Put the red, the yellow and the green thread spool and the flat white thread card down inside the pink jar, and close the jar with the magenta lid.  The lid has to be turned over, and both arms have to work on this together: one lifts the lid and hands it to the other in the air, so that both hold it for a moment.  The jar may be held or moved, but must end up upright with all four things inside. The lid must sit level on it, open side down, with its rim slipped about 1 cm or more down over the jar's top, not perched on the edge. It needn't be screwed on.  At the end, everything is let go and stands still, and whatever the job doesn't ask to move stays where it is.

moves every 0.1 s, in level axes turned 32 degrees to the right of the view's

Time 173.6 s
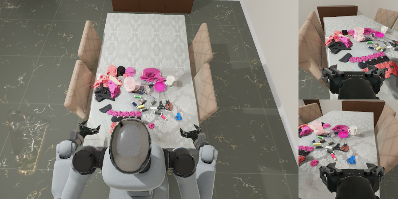C578 R594758292441559555569502572102e663718163 L453757210482556581597498523102e519710079

L503502514497505502460
L507504527493509504460
L511504545490515506460
L515505556488519507461e359471520
L514506560488520508473e328427542
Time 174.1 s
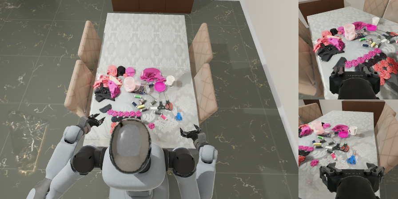C578 R594758292441559555569502572102e663718163 L458758230494566575600508501043e482708086

L516515556484521508485e339414580
L513515559483522509500e372425609
L505513557488522511500e420453604
L499512538486514509500e443450587
L492512550482518513500e440418624
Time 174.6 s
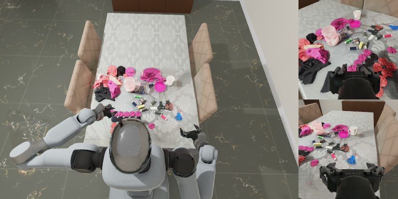C578 R594758292441559555569502572102e663718163 L471762251510574567596510474034e439691117

L487515562477523518500e446386662
L480518576472528523500e459372692
L469519587468534530500e477353717
L453519595465538538500e501337734
L432517601465541546500e532326740
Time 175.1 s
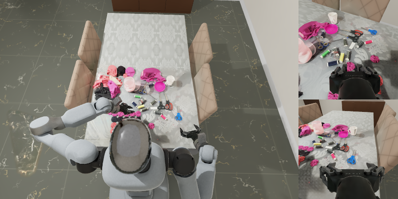C578 R594758292441559555569502572102e663718163 L499769272537578551584495446034e432689157

L408512607467541552500e568327734
L389503614471538555500e603348712
L379499608477534552500e620392672
L392494601485529543500e618454625
L430498568490519528500e585498575
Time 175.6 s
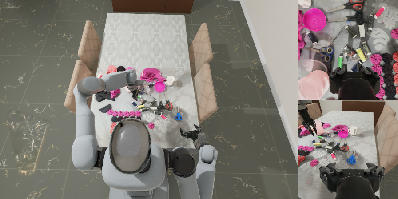C578 R594758292441559555569502572102e663718163 L482781302509599506545501411034e458658222

L466506537494512516500e551519539
L485508512498503505500
L493505500
L497499501
hold
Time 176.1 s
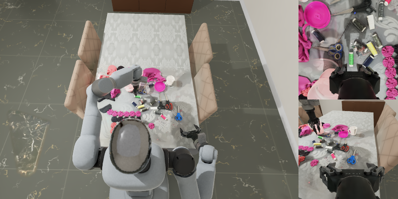C578 R594758292441559555569502572102e663718163 L476783308501600502539501408034e470663231

hold
L507507504
L515514508
L519522507
L514525507
L506520505e504526502
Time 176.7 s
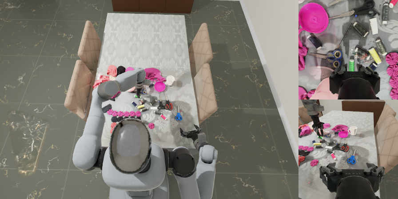C578 R594758292441559555569502572102e663718163 L481791311500600501538501408034e474670234

L502515502e499522499
L502510501
L501508501
L501504501
L502504499
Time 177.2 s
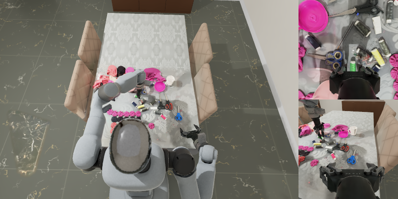C578 R594758292441559555569502572102e663718163 L481795312500600502539501408033e474675234

L502504499
L502504499
L502504498
L503504498
L503504498
L503504498
L503502498500500500467
L503500498500500500467
L503500498499500500479
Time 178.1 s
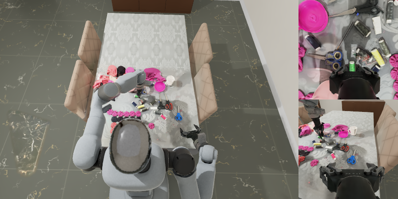C578 R594758292441559555569502572102e663718163 L482795311500600502539502408019e474674233

L503501499499500500482
L501485501500499500482
L499470499501498499482e483485492
L497451503503493496490e471475484
L501443502504489493490
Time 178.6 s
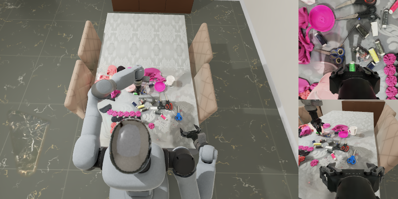C578 R594758292441559555569502572102e663718163 L480784311502600503545502411019e468669230

L493439505506487493490
L485441507506486492490
L470456512506484492490
L458467517507482492490
L451487517506483493490
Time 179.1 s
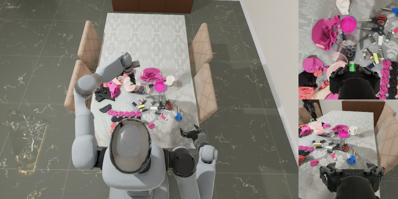C578 R594758292441559555569502572102e663718163 L465757317514597518571503429019e455659220

L450501518506486493490
L464508513504490495490
L471505510502491497490
L489500507501496498490
L497500503
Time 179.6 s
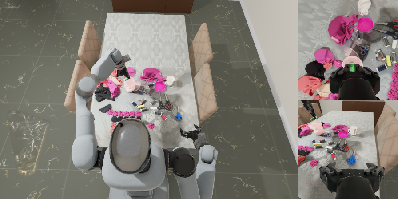C578 R594758292441559555569502572102e663718163 L451759322517595524580501440019e454665219

hold
L502500500
hold
hold
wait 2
L503514502
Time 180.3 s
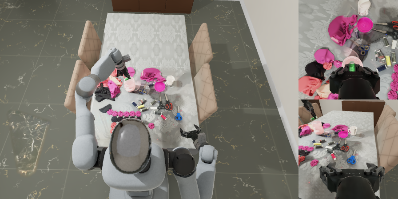C578 R594758292441559555569502572102e663718163 L451759322517595524580501440019e454665220

L504528504
L506541503
L503542504
L500533503
L499524502
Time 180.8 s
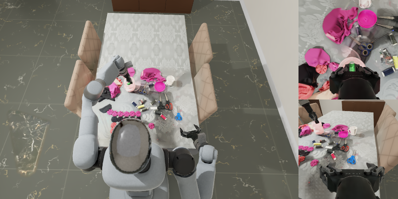C578 R594758292441559555569502572102e663718163 L454777324518595524580501439019e459677224

L498516502
L500514501
L500507501
L499503501
hold
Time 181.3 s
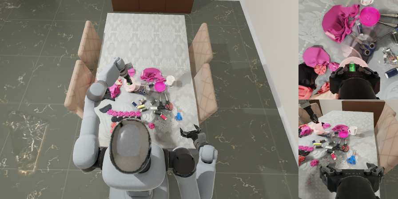C578 R594758292441559555569502572102e663718163 L453782324517595525580501440019e462680225

hold
hold
hold
L500500499500500500514
L500499499500500500508
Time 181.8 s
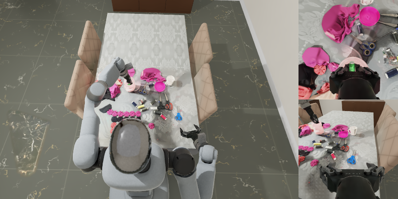C578 R594758292441559555569502572102e663718163 L453782324517595525580501440020e462681225

L499498500500500500506
L499498501
L498485500
L498471498
L496458497
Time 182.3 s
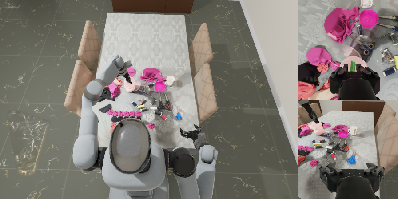C578 R594758292441559555569502572102e663718163 L452774324517595525580501440026e458676223

L499455495501500499500
L498465492503498498500
L495477489505497497500
L499492491502499497500
L505497498
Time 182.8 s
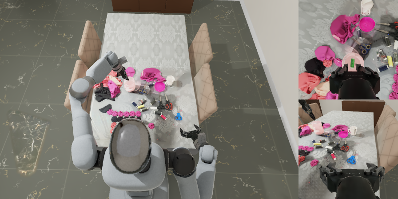C578 R594758292441559555569502572102e663718163 L449762320519594529582501443026e448667214

L505498502
hold
hold
L501500501501500500540
L502501501500500500540
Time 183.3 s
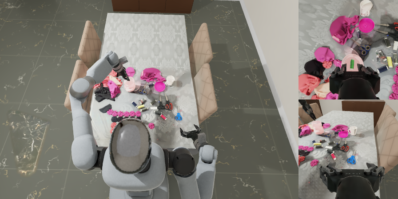C578 R594758292441559555569502572102e663718163 L450762320519594529582501443047e449667214

L503503500500500500540
L501504500500500500540
L501506499499500500534e503497503
L500506499500500500521e504495504
L498507500500500501508
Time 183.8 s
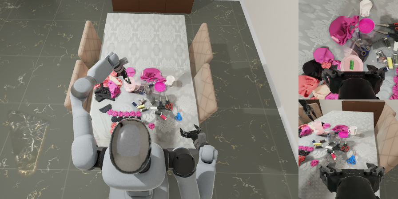C578 R594758292441559555569502572102e663718163 L451764321520593530582501443101e449666215

L498508498
L500512499
L500515499
L500515499
L500514500
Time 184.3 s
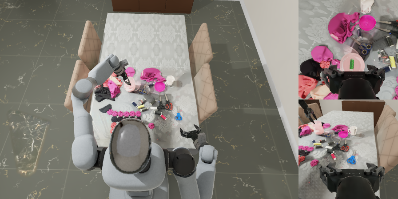C578 R594758292441559555569502572102e663718163 L450769320519594530582501443101e450669216

L500512500
L500511499
L499506499e504498504
L500502500e503496504
L497500500
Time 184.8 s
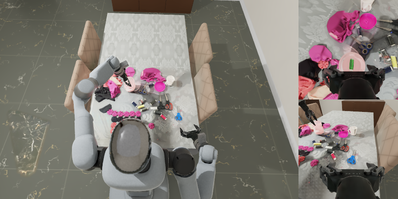C578 R594758292441559555569502572102e663718163 L451772320520593530582501443101e451670217

hold
hold
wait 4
R500500500500500500460 L500499500500500500460
R500500500500500500460 L500499500500500500460
R487504502497496495460e523495525 L500499500500500500460
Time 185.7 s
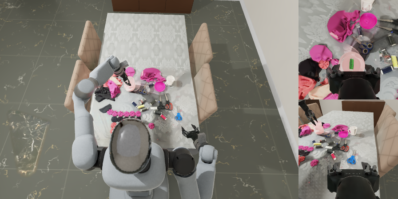C578 R594759292442561554569502572066e666715168 L450772320519594529582501443085e451669216

R475507504495493490460e549486556 L500499500500500500460
R455508505493487484471 L508495495500500500460
R445513504490483480484 L515491490500500500460
R438525499486479473500e526363750 L525493486e489481487
R434530500485478468500e445337765 L531498483e490482488
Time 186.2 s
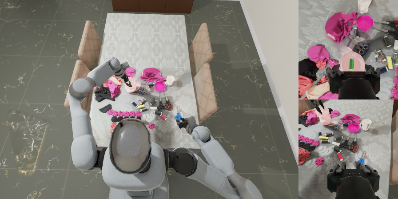C578 R573761295446576535555501583032e688688224 L456770317519593530583502444085e447664212

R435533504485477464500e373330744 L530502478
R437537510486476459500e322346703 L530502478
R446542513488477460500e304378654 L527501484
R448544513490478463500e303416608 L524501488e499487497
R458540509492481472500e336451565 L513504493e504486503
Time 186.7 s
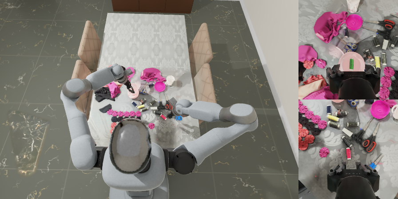C578 R555776296479598505529502596032e646645286 L467771309519593530582501443085e444659208

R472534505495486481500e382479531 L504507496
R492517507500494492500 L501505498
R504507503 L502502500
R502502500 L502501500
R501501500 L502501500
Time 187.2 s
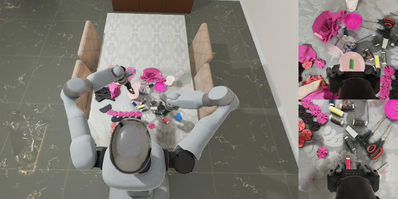C578 R550782297490599501520501598031e619640293 L468772308519594529582501443085e445658208

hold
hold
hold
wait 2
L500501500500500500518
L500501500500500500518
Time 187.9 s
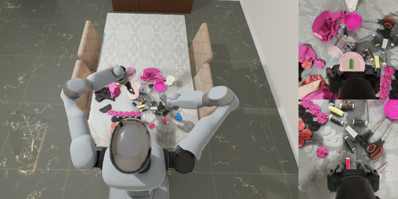C578 R550782297490599501520501598031e619640293 L468772308519594529582501443086e445658208

Re482486496 L500501500500500500515
Re476481495 L500500500500500500505e508486507
R501498503 L500485500e509475504
L495468499
Re476483493 L486465484
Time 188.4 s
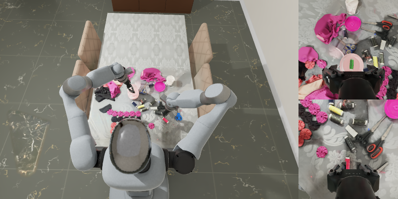C578 R550782297490599501520501598031e614637292 L467764307519594530582502443101e446650207

Re469479492 L476472466501501499500
R502512498 L466485452501501498500
R501526490500499500500 L468493447e482480453
R500529490 L466497445500500498500e484483453
R498524497e472509502 L466495446
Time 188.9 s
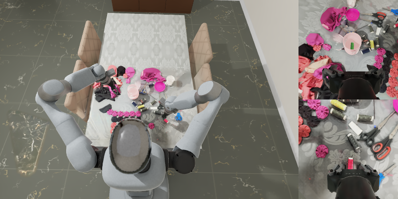C578 R550791295490600501519501598031e605638293 L448757284520593531581502442101e436641184

R497517501e474503499 L469496450501500498500
R500512501 L473496455
R500506501 L481497466
R499502501 L487497477501500498500
L496499488
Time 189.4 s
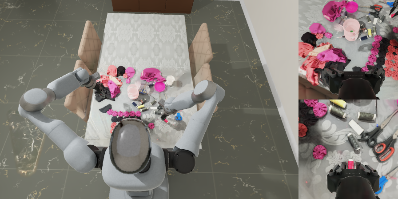C578 R550795295490600501519501598031e601641294 L436755267522592533581502441101e432640166

L500501495
L504500499
L503500499
L502500499
hold
